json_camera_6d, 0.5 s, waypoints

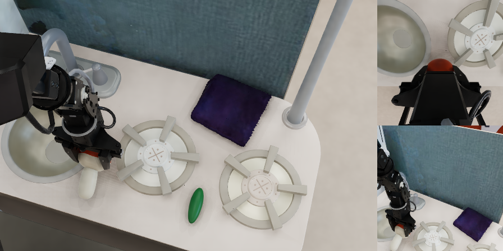R -143 45 713, 1 50 87, 96 23 -14, 41. Camera 721, 0 -44 -90
{"arm": {"position": [-0.143, 0.045, 0.713], "rotation": [0.270, -0.834, 0.481, 0.963, 0.230, -0.141], "gripper": 0.041}}

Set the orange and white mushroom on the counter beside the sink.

{"arm": {"position": [-0.149, 0.059, 0.724], "rotation": [0.269, -0.826, 0.496, 0.963, 0.232, -0.136], "gripper": 0.000}}
